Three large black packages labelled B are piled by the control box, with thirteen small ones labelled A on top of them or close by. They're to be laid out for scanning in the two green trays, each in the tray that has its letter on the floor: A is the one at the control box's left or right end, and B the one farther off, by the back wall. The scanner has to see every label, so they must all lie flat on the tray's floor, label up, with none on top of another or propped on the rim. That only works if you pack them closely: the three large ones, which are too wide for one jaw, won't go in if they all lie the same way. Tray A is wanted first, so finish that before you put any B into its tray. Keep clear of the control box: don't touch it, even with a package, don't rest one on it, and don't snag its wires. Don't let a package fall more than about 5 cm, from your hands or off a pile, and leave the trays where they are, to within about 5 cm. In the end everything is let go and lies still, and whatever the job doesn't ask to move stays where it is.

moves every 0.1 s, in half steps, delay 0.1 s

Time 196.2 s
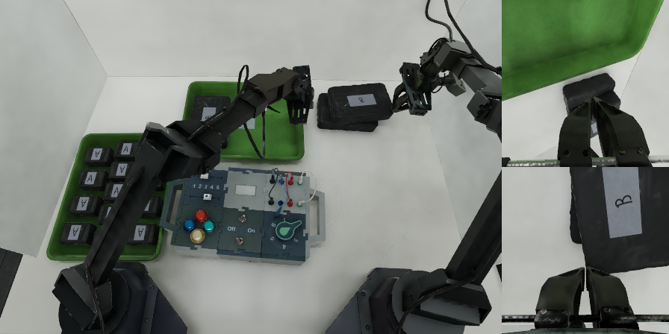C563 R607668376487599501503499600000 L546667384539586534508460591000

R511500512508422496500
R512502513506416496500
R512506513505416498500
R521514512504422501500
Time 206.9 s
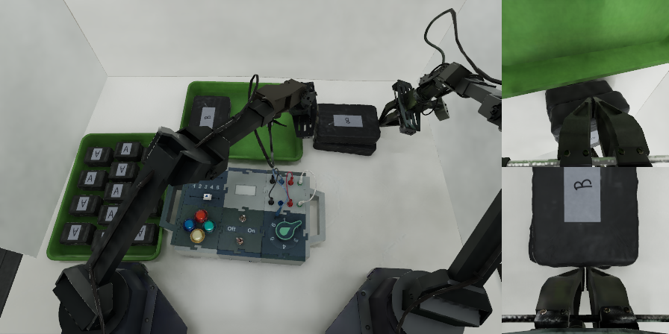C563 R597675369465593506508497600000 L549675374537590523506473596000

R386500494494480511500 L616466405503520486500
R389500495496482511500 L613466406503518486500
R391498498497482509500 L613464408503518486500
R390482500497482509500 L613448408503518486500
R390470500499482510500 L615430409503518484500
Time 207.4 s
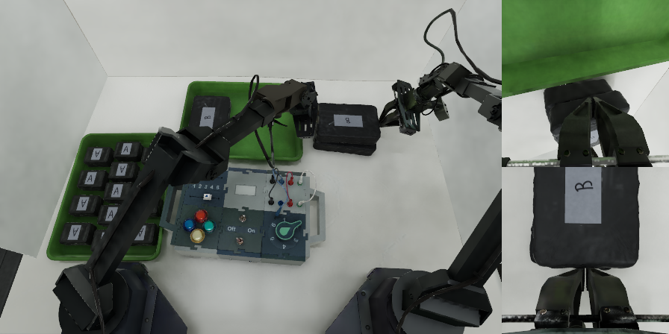C563 R597675369465593505508497600000 L550675375537590523506472596000

R378456504499482510500 L604416414503520484500
R368450507499482510500 L596402419503520484500
R340460516497482509500 L569398437505520485500
R311468525499480508500 L543402451505518485500
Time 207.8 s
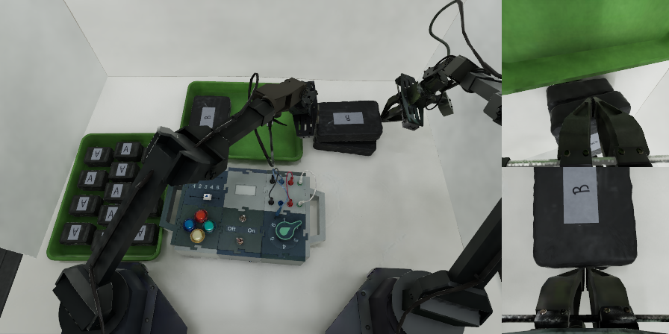C563 R595668370464593507511497599000 L548673374537590522508474596000

R279482531499478508500 L514416471505518485500
R259488534501478509500 L502424484505518485500
R252498530499478508500 L498434489505518485500
R250510523497478509500 L500440489505518485500
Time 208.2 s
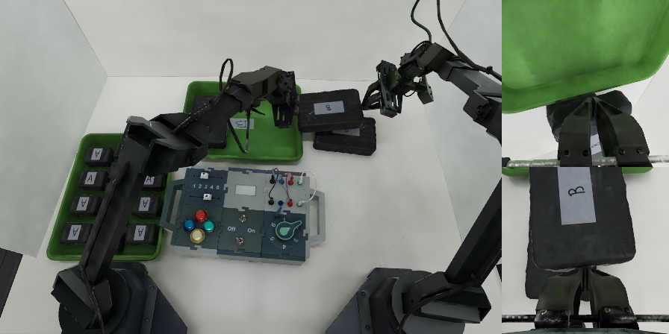C563 R578664378465593509513495599000 L531671381536591520510475596000

R252514517497478509500 L506442489505520485500
R256512512497478508500 L515442488505520485500
R263510506497478508500 L526440486503520484500
R265508498497478508500 L532440486503520486500
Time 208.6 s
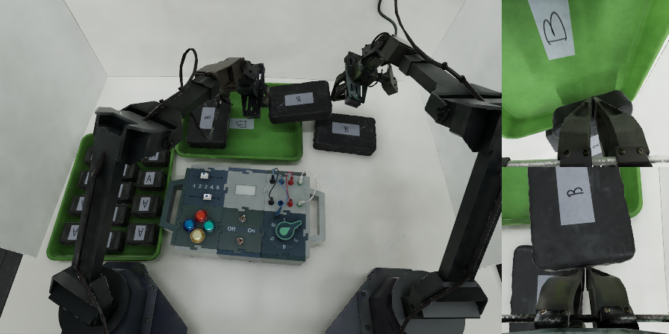C563 R561665386465593510514495599000 L514671388537591520512475596000

R275508489497476508500 L546442482505520487500
R279508484497476508500 L555442483505520487500
R288506476497476509500 L565442483505518487500
R292508471497476509500 L574442483505518485500
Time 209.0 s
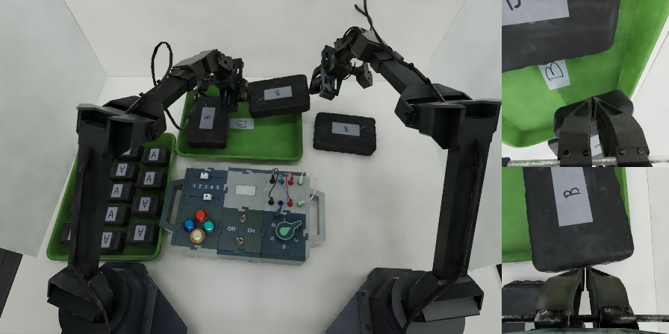C563 R547665392465593511515494599000 L500672393537591518513476596000

R301510464497474508500 L583450480507520486500
R305516459497472508500 L590458479507518487500
R318518451497472508500 L604468471505518487500
R330524447497474508500 L614478464505518487500
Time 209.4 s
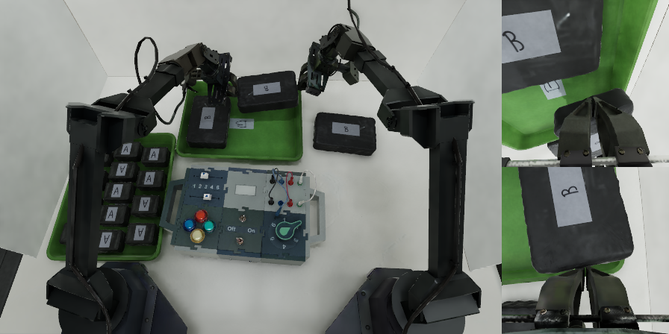C563 R540666396465593512516494598000 L493670397537591518513475596000

R336518442497474508500 L622478460502518488500
R340510444497474508500 L625476459502518488500
R338506441497474509500 L623474456502518488500
R338506441495474509500 L623472456502518488500
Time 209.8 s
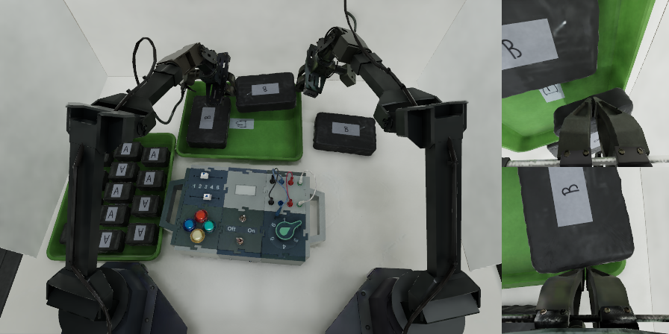C563 R539668397465593512516494598000 L492671398538591519514475596000

R338504441497472509500 L623474456502516488500
R338504441497472509500 L623474456502516488500
R338504441497472509500 L624474455502518488500
R339504439497474509500 L624474455502518488500
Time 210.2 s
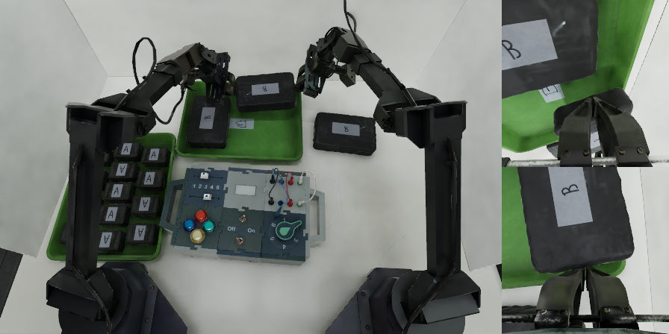C563 R539668397465593512516494598000 L492671398538591519514474596000

R339504439497474509500 L624474455500518487500
R338506435495472509500 L623472456502516488500
R336508430495472509500 L621470462502516488500
R337512426495472509500 L623474463502516488500
R337514422495472509500 L623476465502516488500
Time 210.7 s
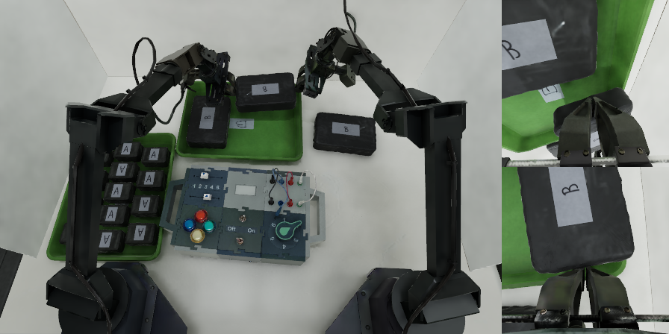C563 R539669396465593511517495598000 L492671398538590519514474596000

R335520425497472509500 L621488464502516488500
R335520432499472510500 L621500462501516490500
R338528437499472510500 L620512460501518490500
R341536440499474510500 L623520456500518489500
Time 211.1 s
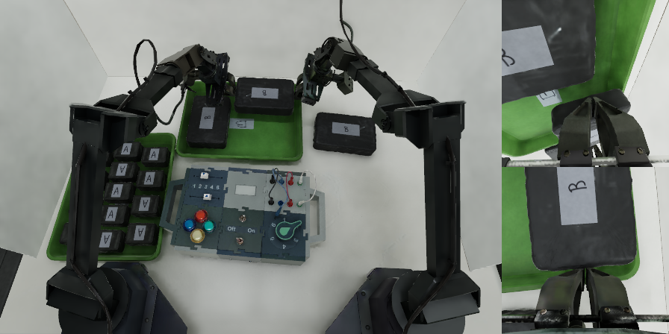C563 R539674394466593510516495599000 L491673400538590520513474596000

R343546439497474509500 L626522455500518489500
R343550439497474509500 L627522453500518489500
R345540439497474509500 L625512453500518489500
R347532440495474509500 L627502453501518490500
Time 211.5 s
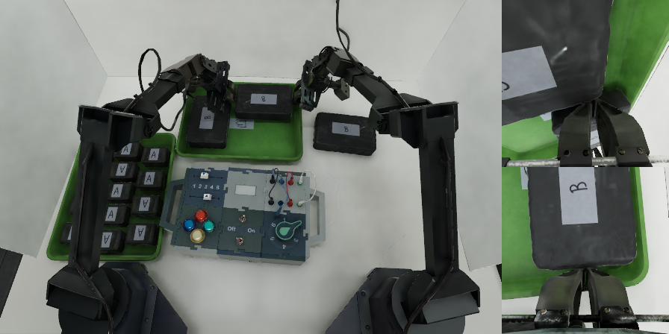C563 R538681394466593511516495599000 L491681400538590519513474596000

R347518440497474509500 L627496451501518490500
R347508442497474509500 L627492451499518491500
R347508442497476508500 L626490449499518491500
R347506440497476509500 L627492447499518491500
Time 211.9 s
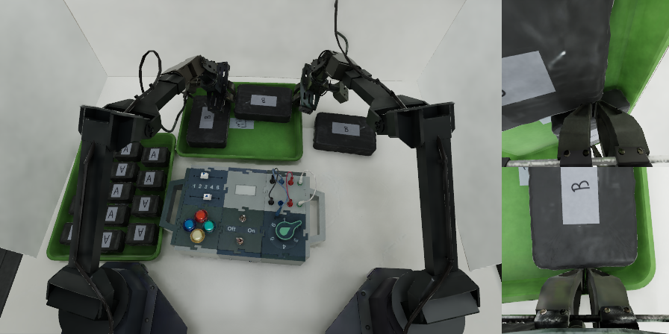C563 R538682394465593510516495599000 L491681401538590520513473595000

R347506442497474508500 L626492449499518491500
R347508440497474509500 L627492447499518491500
R347506440497474509500 L627492447499518491500
R347506440497476509500 L627492447499518491500
R393508460498482506500 L585496464498512493500
R440512479497490503500 L543502481499506497500
R468508493497494501500 L523500489499504497500
R501502509500498500500 L503500497500500500500
R495500507 L506500496
R490502503 L508498494
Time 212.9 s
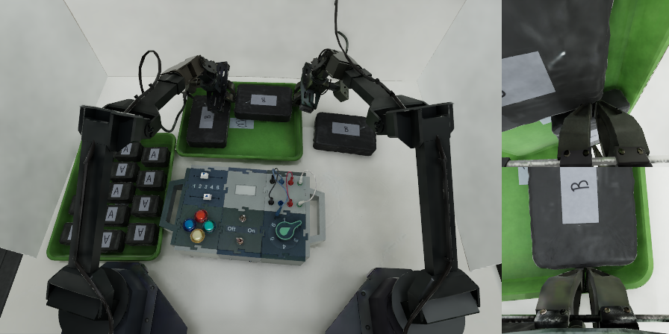C563 R539682395466593510515495599000 L491681401538590521513473595000

R486490497 L508480494
R484474497 L508462494
R487454493 L513438494
R491432495 L519418494
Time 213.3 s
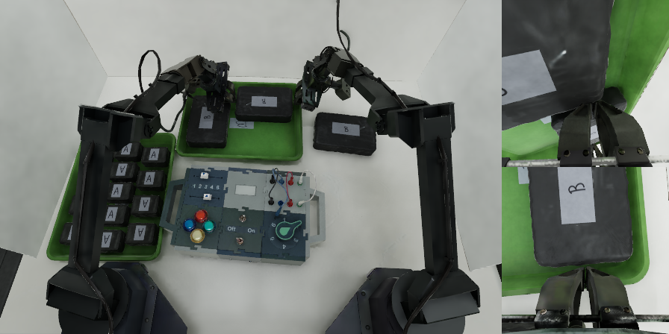C563 R539680395466593509515496599000 L491680400538590520513474596000

R521434482 L550420484
R552454465500500500500 L578432470
R594478448496500499500 L613452451503504497500
R627492441495502496500 L633462441505504498500
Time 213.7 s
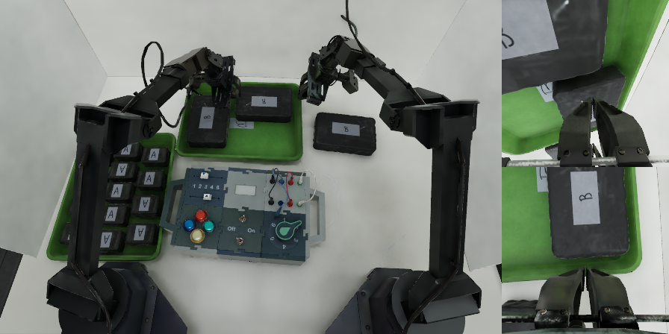C563 R545670390465593509514496599000 L500672395538591518513475596000

R641500435495504496500 L643468436504504499500
R640500433495504496500 L644470434504504499500
R635502429493502495500 L641468435505504498500
R633504428493502495500 L639466443506502496500
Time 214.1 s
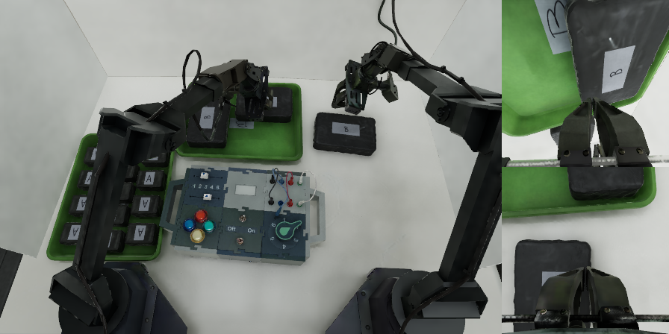C563 R568669380467594508516497599000 L522672384538591517515476596000

R631506427492502497500 L619478451
R630506427492502497500 L603492455
R614510434494502498500 L565512472
R594510444 L534520487
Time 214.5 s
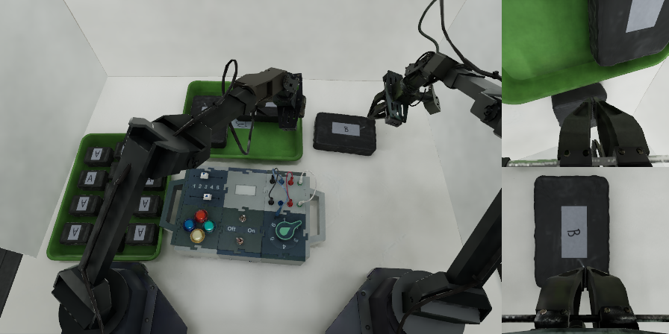C563 R591669369469595507518499598000 L542669375539590518516474595000

R556524460 L513516498
R526534473 L508504503
R505530485 L505494504
R498526487 L506492502
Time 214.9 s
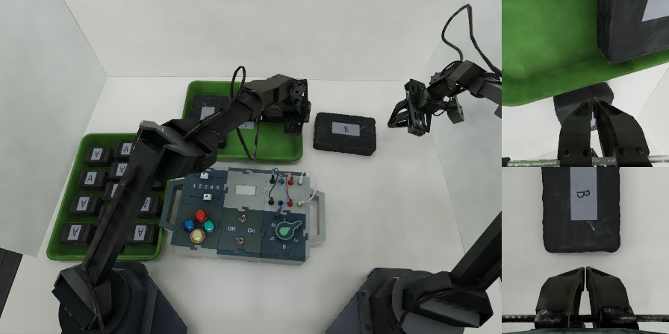C563 R601670364470595507519498598000 L544673374539590518516474595000

R496522488496498501500 L506492502
R498522487493498502500 L506494502
R496522488493498502500 L506494502
R498520489 L504494501
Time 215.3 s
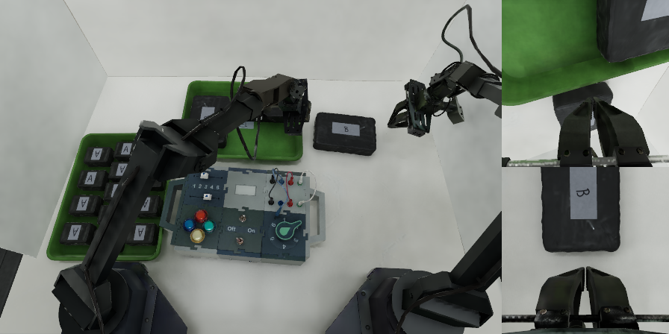C563 R601671364470595507519499598000 L544672374539590519515473595000

R499516491 L504496499
R498512493
R498508495
R499504496
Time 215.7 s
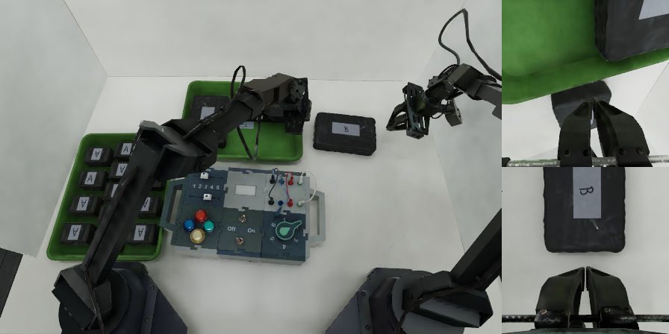C563 R601672363470595505518500598000 L544672374539590519515473595000

hold
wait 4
R497514501 L507510498501500503500
R493526502501500503500 L516522497
R491538501502500505500 L521540495500500506500
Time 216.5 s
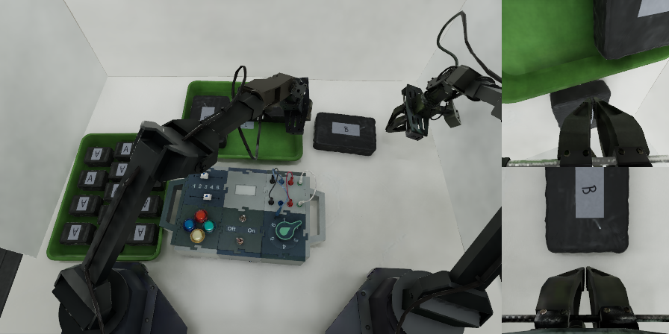C563 R601675363469595504517501598000 L545672374539590520515472595000

R490540503502500507500 L520548492500500506500
R492538504502502507500 L513548494500500506500
R494532504 L510542497500500506500
R499524504 L504532501
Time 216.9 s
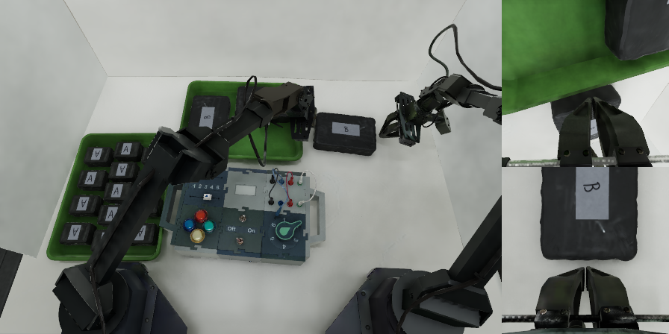C563 R599682363466594505517501599000 L549680374536591520515473595000

R497518503 L502524501
R497510501 L500516500
R497504501 L500510500
L498506499
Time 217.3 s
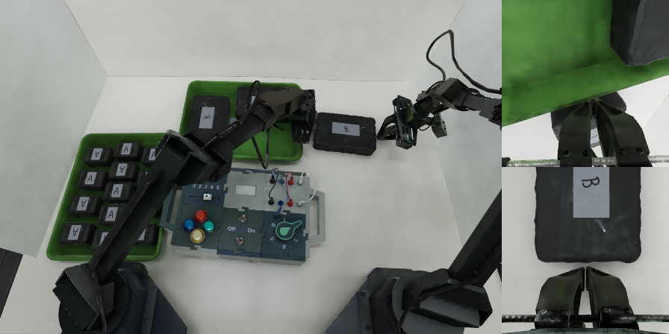C563 R599684363466594505517501598000 L549682374535591520516473595000

L498504499
L499506497
L499506497
L499504497
L499504497
L499504497
L499504497
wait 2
R496500501 L504500499499500497500
R490498503 L509500499499502496500
R476498502499498502500 L525500488499504491500
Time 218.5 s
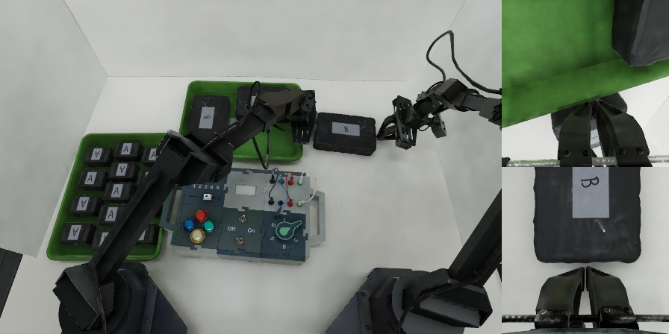C563 R599684363466594505518501598000 L549683373535591520515474595000

R463498504499496504500 L541494480500508489500
R445496506498494506500 L560486462501512490500
R426494506500490506500 L578482441501514490500
R407494505497486508500 L598476420502518488500
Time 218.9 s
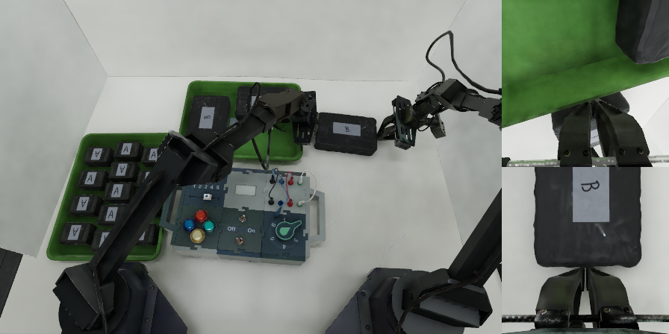C563 R598684363465594506518501598000 L551683373538590519515474595000

R392492507497484509500 L615472401503522486500
R392492505497482509500 L615468402503522486500
R396492506499484510500 L612468404502522488500
R398478507499484508500 L617450403503520486500
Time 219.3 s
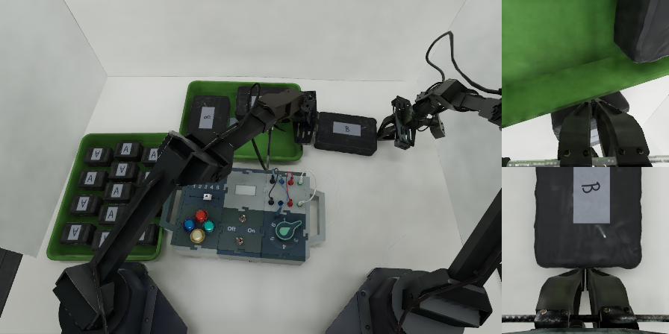C563 R598684363465593505518501598000 L551683373539590520515473595000

R397464510499484508500 L619432404503520484500
R395440510499484508500 L617408403503522484500
R398416513501484509500 L617384403503522484500
R385406515504482508500 L601368404503520484500
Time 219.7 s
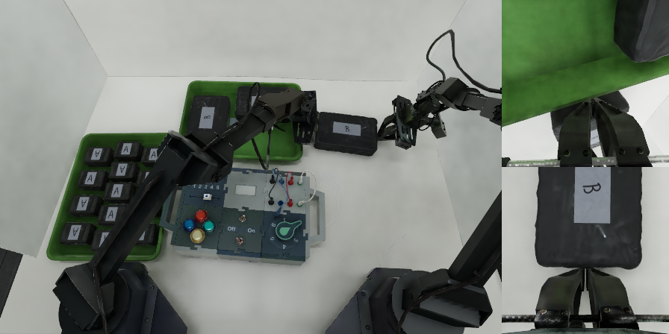C563 R597682362464593504519503598000 L551682373539590519516473595000

R370406514506482508500 L586366405503520484500
R341420512506482508500 L555380411505518485500
R315434507504482508500 L526398420505518487500
R291454503504480508500 L497424429503516486500
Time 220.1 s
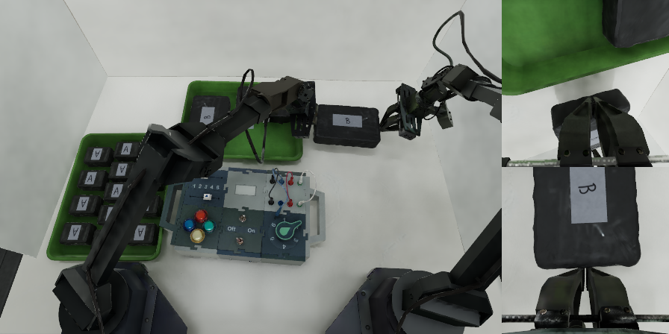C563 R593671362464593505520502598000 L546671371538590519516474595000

R279468497504478508500 L481438434503514486500
R274476493504478508500 L476448436503512486500
R276476491504480508500 L472452441505510487500
R283476490506482508500 L476456447505510487500
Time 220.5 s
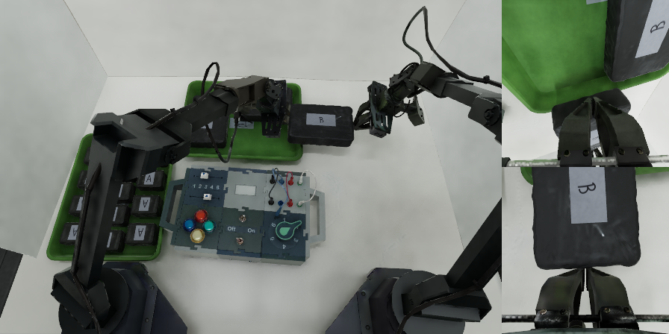C563 R571669363465594504517503599000 L524669370538591518516474595000

R288476487506482508500 L482460449504510489500
R298476482506482508500 L489462452504510489500
R305476481505482510500 L493466453503510491500
R314476479505482510500 L503468456501512490500
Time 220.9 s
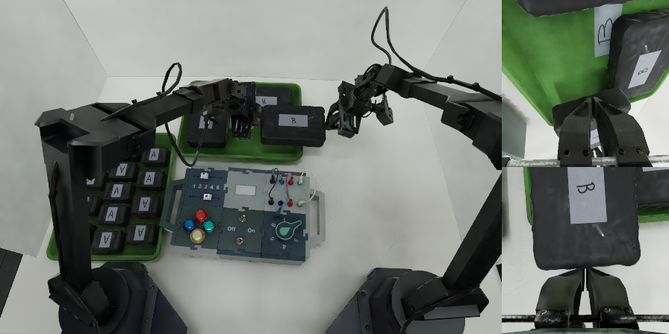C563 R553669363466594504515501599000 L506669369538591519514474596000

R319478479503482510500 L508470458501512490500
R329480480503484510500 L516474461501512492500
R336480478504484508500 L522474461501512492500
R347484478506484508500 L534478463501512492500
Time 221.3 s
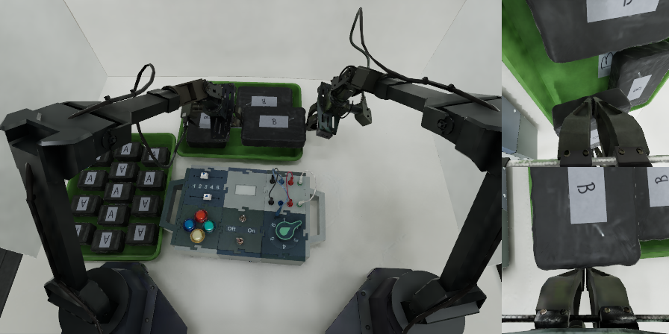C563 R541669363465594504515502599000 L494669369538591519513475596000

R356486477506482508500 L540484463501512492500
R373490476506484508500 L557486465503514491500
R381492475503484510500 L569488465503514491500
R390488476503484510500 L576484465503514492500
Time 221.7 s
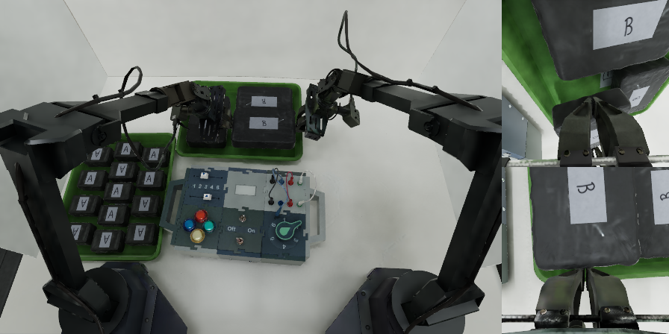C563 R537671363466594504514501599000 L490671368538591519513474596000

R392484477503484510500 L578482464501514492500
R392478477505486510500 L578482464500514494500
R392476477505486510500 L578482464500514494500
R392474477505484510500 L578482464500514494500
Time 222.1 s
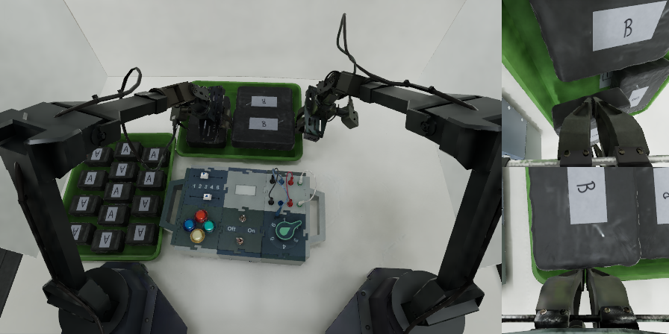C563 R537672363466594504514501599000 L489671369538590520512474596000

R392474475503484510500 L578482464500516494500
R392474475503484510500 L578482464500516494500
R392476475503484510500 L578482464500514494500
R391476472503484510500 L576480465503514492500
R390478470503484510500 L576480465503514492500
R390480470503484510500 L574482464503514492500
R390482470503484510500 L573484462500514494500
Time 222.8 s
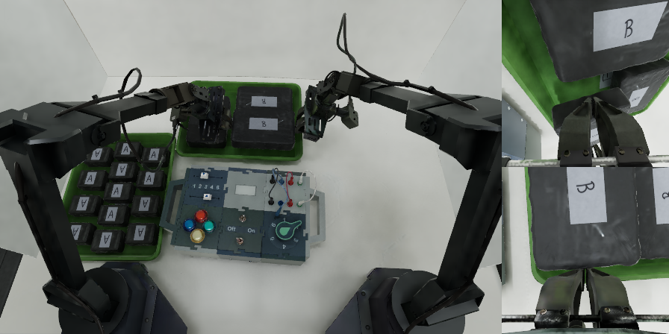C563 R537672363466594504514501599000 L489671369538590520512473596000

R390492468501482509500 L575494461500514494500
R390502468501484509500 L573506460500514494500
R392514469503484510500 L575518461500514494500
R392520470503482510500 L573534460498516495500
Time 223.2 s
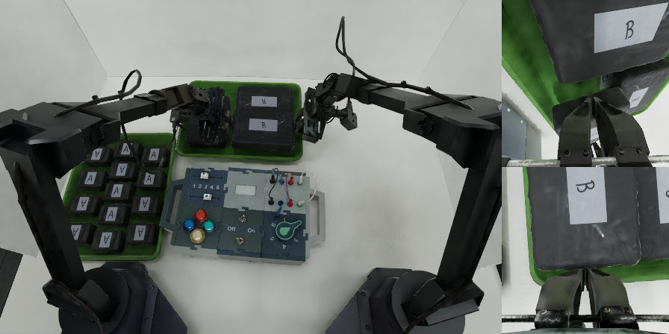C563 R536676364466594504515501599000 L489672369539590522512472595000

R393524467501482509500 L575542456496516494500
R395520467502484507500 L575542454495514496500
R394510469502484507500 L575532456495514496500
R395504467502484507500 L575524456497514497500
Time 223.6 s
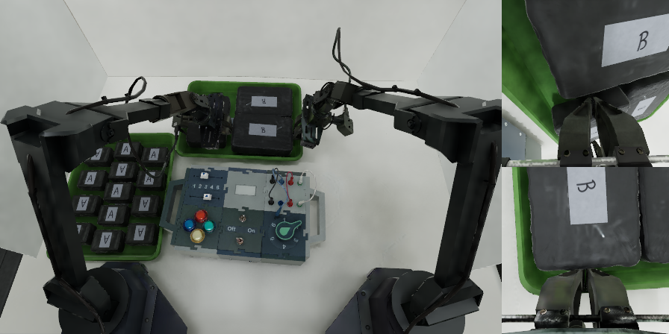C563 R536682363466594504514501599000 L489679369539590521512473595000

R397494468501484509500 L577514457498516495500
R399490469501484509500 L580506454498516495500
R401488469502484507500 L580504452495516496500
R401486467502484507500 L580504452495516496500
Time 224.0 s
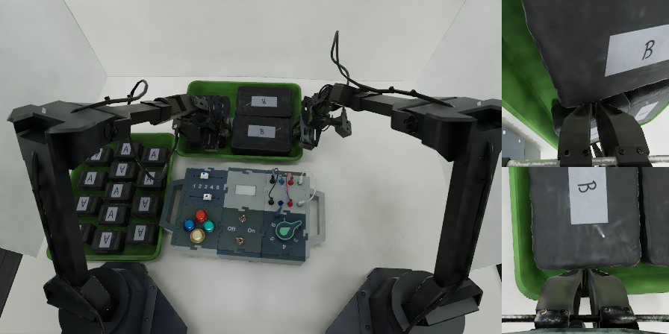C563 R535683363465594504514500599000 L488680369539590522512472595000

R401486467502484507500 L582504453495518496500
R401488467500484506500 L582504453495518496500
R401488467500484506500 L582502453495518496500
R401488467500484506500 L582502453495518496500
R401486469502484507500 L582502453496518494500
R433492479501488504500 L556504467497512497500
R463498489499494502500 L527504482498506499500
R484500497499496502500 L516502491498502499500
R505500504500500500500 L503500499500500500500
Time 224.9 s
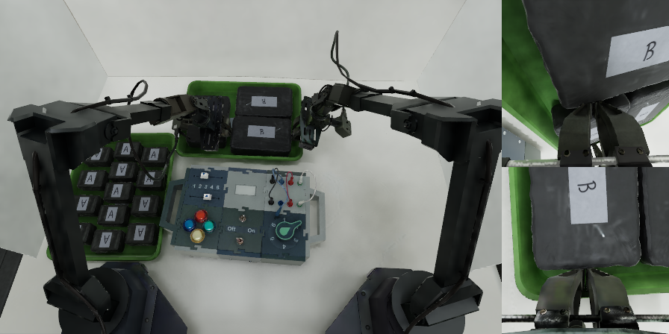C563 R535683363465594505514500599000 L488681369538590522511472595000

R503500503 L503498499
R500498500 L505498498
R499482502 L508478496
R499462502 L508460496
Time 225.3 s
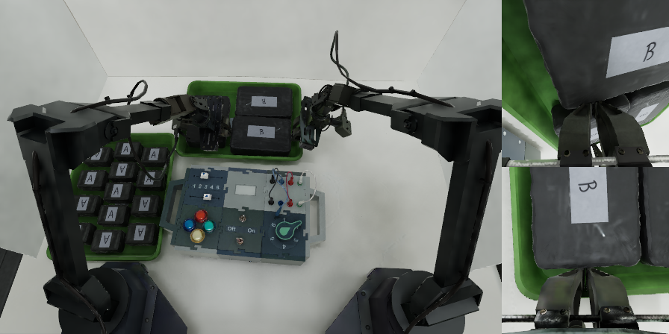C563 R535683363465594504513500599000 L488681369538590521511473596000

R508432503500500500540 L499418497501502498540
R512404508502502501540 L491380501503502499540
R542386506504502501540 L468368506504502499540
R576384506504502501535 L449374507504502499536
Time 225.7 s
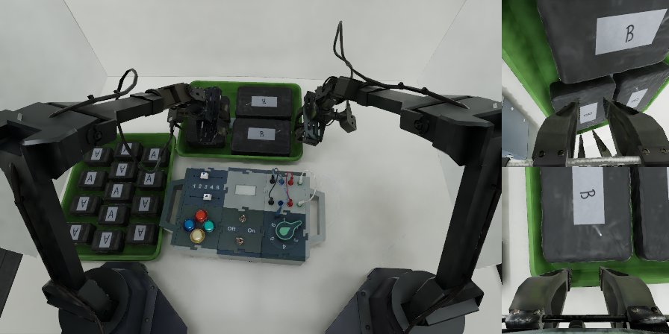C563 R537675362465594502512503599037 L487668368539590520512474596037

R598394505504502501522 L445398512503500499523
R602406500504502501509 L451422513503498499510
R577428497 L473454510
R553444500 L487474506
